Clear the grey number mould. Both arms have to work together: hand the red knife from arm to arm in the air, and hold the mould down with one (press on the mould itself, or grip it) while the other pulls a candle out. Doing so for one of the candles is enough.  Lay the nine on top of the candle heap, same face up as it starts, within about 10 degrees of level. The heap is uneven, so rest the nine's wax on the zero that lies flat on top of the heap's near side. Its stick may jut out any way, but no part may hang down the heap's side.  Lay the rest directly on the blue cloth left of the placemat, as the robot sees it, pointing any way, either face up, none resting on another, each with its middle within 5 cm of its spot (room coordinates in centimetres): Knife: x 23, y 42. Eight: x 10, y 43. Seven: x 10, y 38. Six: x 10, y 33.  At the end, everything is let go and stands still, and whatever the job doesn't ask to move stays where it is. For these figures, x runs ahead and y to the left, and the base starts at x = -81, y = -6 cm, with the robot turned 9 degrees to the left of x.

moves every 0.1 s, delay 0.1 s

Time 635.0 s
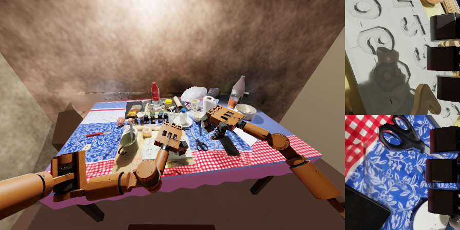C535 R561623378503599487480488403043e647616276 L504640369486599498445494583046e411610297 E500536

L484488511495496499500e492491508
L477481515494496498500e486487512
L472474516493496498500e482483514
L471466515493496497500e480479516
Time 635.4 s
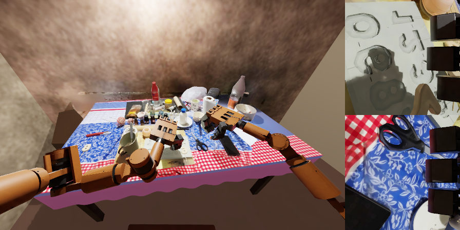C535 R561623378503599487480488403043e647616276 L496635373488599490441501581046e406606301 E500536

L471458512493497496500e478476516
L471451509494499497500e477474516
L473446505495501497500e476471515
L476444499496502497500e477471513
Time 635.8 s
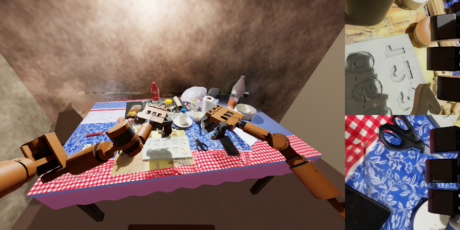C535 R561623378503599487480488403043e647616276 L484616377492598480439511578046e396596308 E500536

L478444494497504498500e478471511
L480446491499505498500e478473508
L482452489500505499500e480475506
L486461489501505500500e485479504
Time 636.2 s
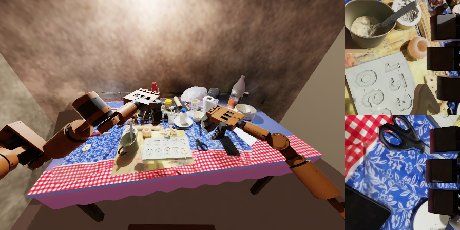C535 R561623378503599487480488403043e647616276 L475595375494597477444516581046e388585312 E500536

L490470490501504500500e489485503
L494483494e494490502
L498494498e498496501
hold
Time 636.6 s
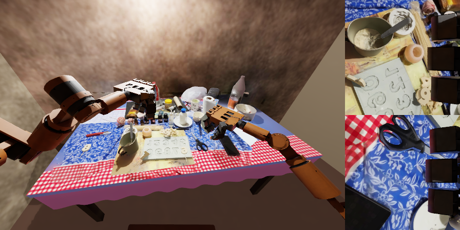C535 R561623378503599487480488403043e647616276 L471582372493597478448515584046e383578313 E500536

hold
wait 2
L499500501e499501500
L498500505501500499500e497503498
L497501511501499497500e495507497
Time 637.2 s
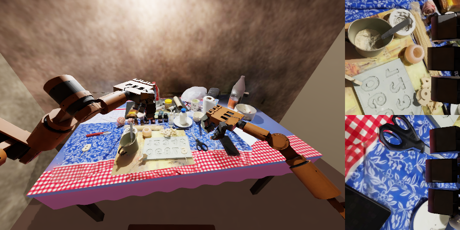C535 R561623378503599487480488403043e647616276 L470582372492597479448514584046e382579313 E500536

L495501517501499495500e493511495
L492502522502499494500e490514493
L488503527503498493500e487516491
L483505531503497492500e486518489
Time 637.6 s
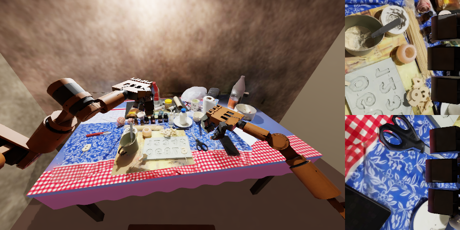C535 R561623378503599487480488403043e647616276 L469582378499598480448516584046e380582311 E500536

L478507533504497492500e484520487
L473509535505497493500e483521485
L467512536505497493500e482521482
L463514535506497494500e481521480
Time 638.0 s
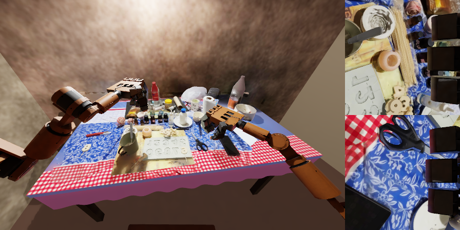C535 R561623378503599487480488403043e647616276 L460585392511598487447517583046e373590306 E500536

L457518533506497495500e480521478
L453521530506497496500e479520476
L449524525507497498500e479518474
L445528521507498500500e478517472
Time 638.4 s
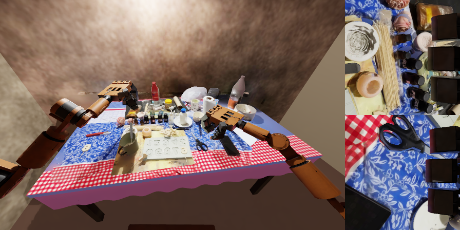C535 R561623378503599487480488403043e647616276 L440593408521598498444514582046e363600295 E500536

L444531515506500502500e478515470
L445532508506501503500e478513470
L447533501506502504500e478510470
L448536496505503506500e479507470
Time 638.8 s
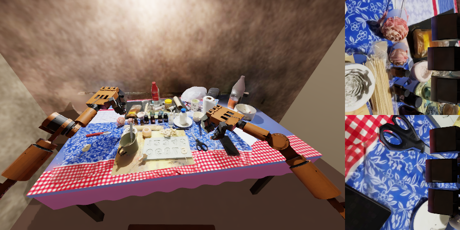C535 R561623378503599487480488403043e647616276 L420603413520598506444506582046e355605284 E500536

L451537490504504507500e480505471
L454538484502505508500e481502472
L458538479501507509500e480498473
L462536476500508508500e482496475
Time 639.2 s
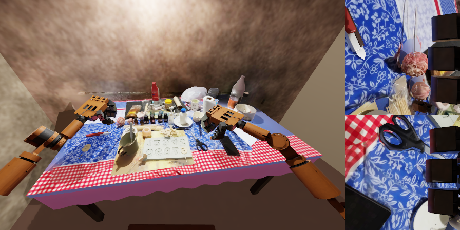C535 R561623378503599487480488403043e647616276 L396620408509599512450495586046e346608270 E500536

L465535473499508509500e484496476
L469533471498508509500e486495478
L473531469498509508500e487494480
L476528470497509507500e488494483
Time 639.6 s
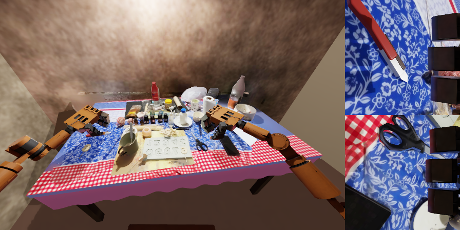C535 R561623378503599487480488403043e647616276 L382634397499600510462491592046e339606261 E500536

L479524471496508506500e490493486
L481521473497507506500e491494487
L485518477497506505500e493494490
L489514481497505504500e494495492
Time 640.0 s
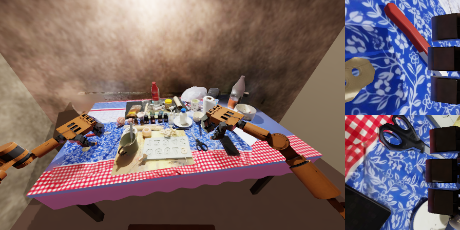C535 R561623378503599487480488403043e647616276 L374644385492600505474493596046e335603255 E500536

L492510486498504503500e496497494
L495505492e498498497
L498502497e499499498
hold
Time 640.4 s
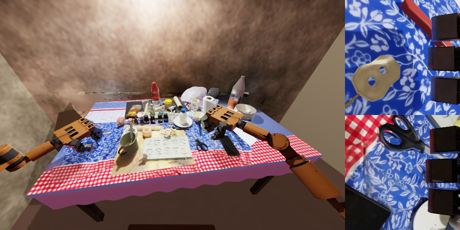C535 R561623378503599487480488403043e647616276 L371648380488599503478494597046e334602253 E500536

hold
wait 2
L522488499503504497500e504506501
L573458495510514489500e516521504
L618424481517525481500e529535509
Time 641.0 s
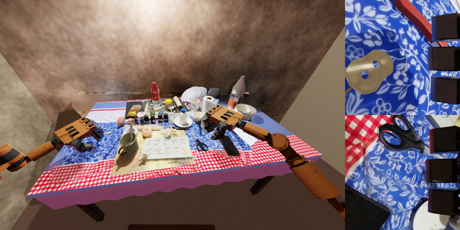C535 R561623378503599487480488403043e647616276 L379643379493599508483491598046e336605253 E500536

L627403465522529480500e538539511
L602408457522525484500e537534510
L560439466515516490500e526522507
L521476486506506496500e511509503
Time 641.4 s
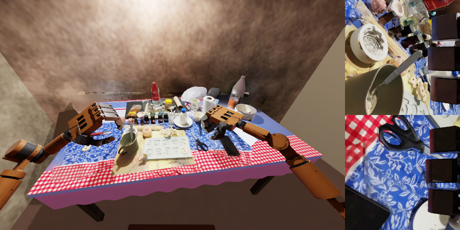C535 R561623378503599487480488403043e647616276 L423609366524592531513466593046e348618257 E500536

L503496498
hold
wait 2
L503501500e500499501
L510505501499502502500e500498506
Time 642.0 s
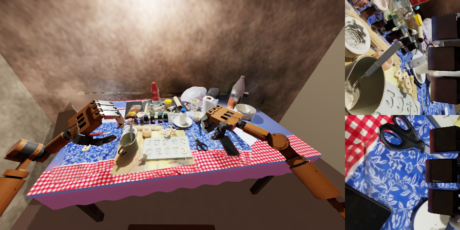C535 R561623378503599487480488403043e647616276 L428603363529589535516460590046e351620258 E500536

L518510502499504505500e500495513
L526514503499505507500e500492517
L531518503499505509500e500489521
L533522502500506511500e499485524
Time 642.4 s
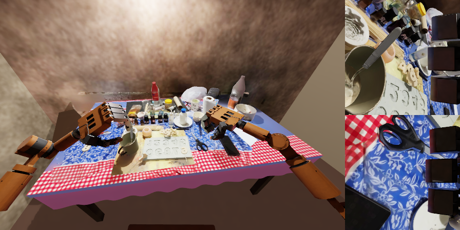C535 R561623378503599487480488403043e647616276 L437608364523592531524463590046e351617263 E500536

L533526500500508514500e499482527
L529529499500508516500e498479527
L523532498502507517500e497477525
L515533498503506518500e496476523
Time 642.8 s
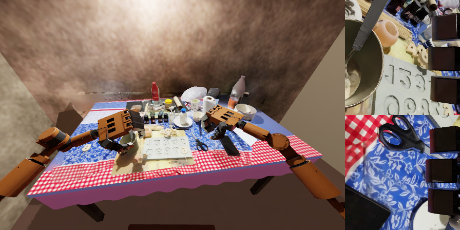C535 R561623378503599487480488403043e647616276 L449619363509595529539470587046e351610273 E500536

L508533498503506519500e496475521
L501530499504505518500e496475519
L496527500504504516500e496477515
L493522501503503513500e497480512
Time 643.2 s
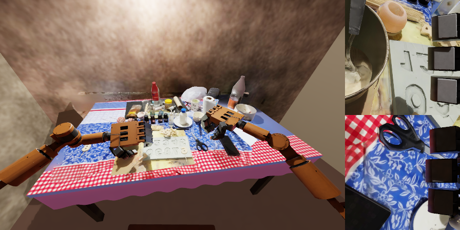C535 R561623378503599487480488403043e647616276 L454634362486593534554479581046e349600282 E500536

L492516502503502510500e498485509
L494508502502501506500e499491505
L497503501e500497502
hold
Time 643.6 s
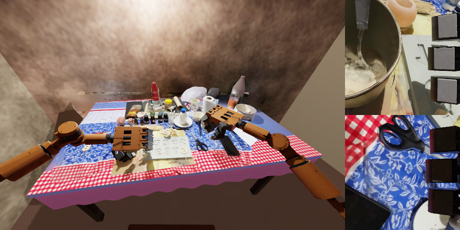C535 R561623378503599487480488403043e647616276 L451641362473589538560484579046e348594286 E500536

hold
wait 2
L503502495
L506503490
L506503490499500500500
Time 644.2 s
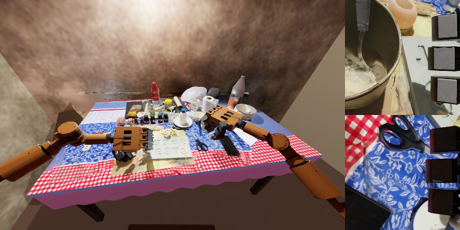C535 R561623378503599487480488403043e647616276 L451641362473588538559484579046e348594285 E500536

L507503491
L508502491
L508501491
L508500492
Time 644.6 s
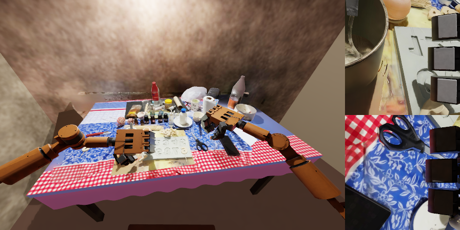C535 R561623378503599487480488403043e647616276 L455642358473589537560485579046e347594285 E500536

L501495495501504500512
L495490496502508500512
L495490496501508501500
L500494495500506501509
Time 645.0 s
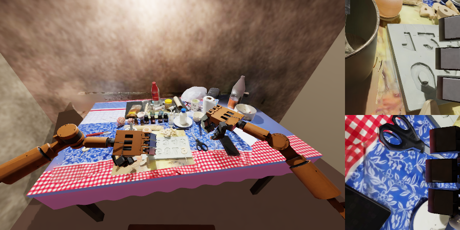C535 R561623378503599487480488403043e647616276 L455641355475588540565484574057e347593285 E500536

L504498494501505500508
L505498494501504500500
L504499495500503500500
L504499496500503500500
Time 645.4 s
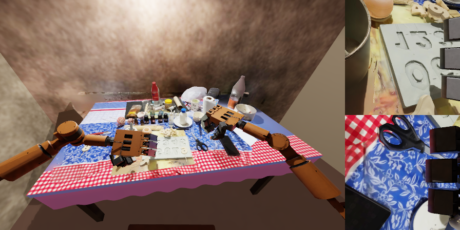C535 R561623378503599487480488403043e647616276 L456639353477587543570484570065e348593286 E500536

L503499496
L502499497500502500500
L502500497500503500509
L503500497500502500509
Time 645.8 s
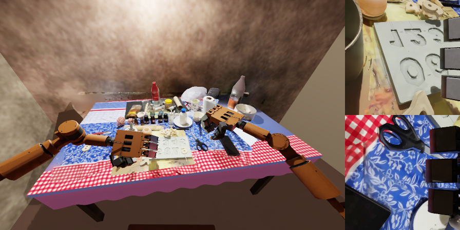C535 R561623378503599487480488403043e647616276 L457639351479588543572484567068e349593287 E500536

L503499497500502500500
L502499498
L502499498501502500500
L502500498
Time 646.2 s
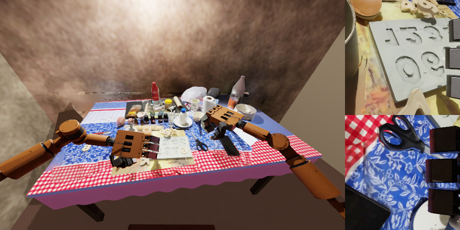C535 R561623378503599487480488403043e647616276 L458639350480587544574484565073e349593288 E500536

L502500498
L501500498500501500500
L501500498
L502499498500502500500
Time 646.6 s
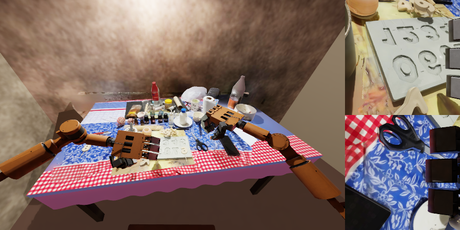C535 R561623378503599487480488403043e647616276 L458639350481587545575484564073e350593288 E500536

L502499499
L502500498
L502500498500501500500
L501499498500502500500
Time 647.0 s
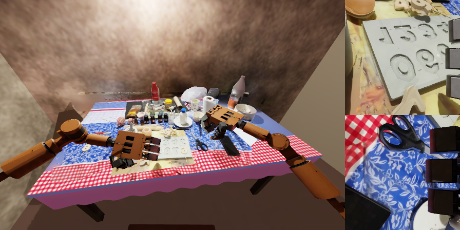C535 R561623378503599487480488403043e647616276 L459638349481587545576484563073e350593288 E500536

L501500498
hold
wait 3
L500503504501503499500
L500506507501505498500
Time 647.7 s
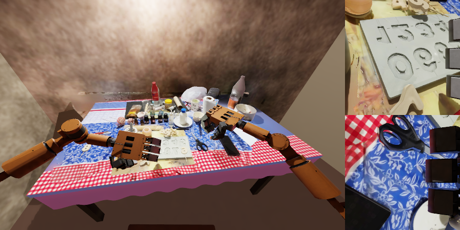C535 R561623378503599487480488403043e647616276 L459638349483587546578483561073e351593289 E500536

L500506505500505498500
L500505505500505498500
L500505505501504498500
L500505504501504499500
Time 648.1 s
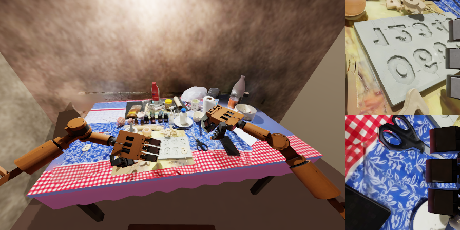C535 R561623378503599487480488403043e647616276 L459641352488587549581480555073e355595292 E500536

L500503503500503499500
L500503503500503499500
L500504503501503499500
L500503502
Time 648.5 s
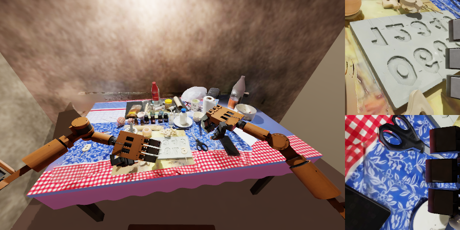C535 R561623378503599487480488403043e647616276 L459643353492587549583479551073e359597293 E500536

L500503502500502499500
L500503502501503499500
L500503501
L500502502500502499500
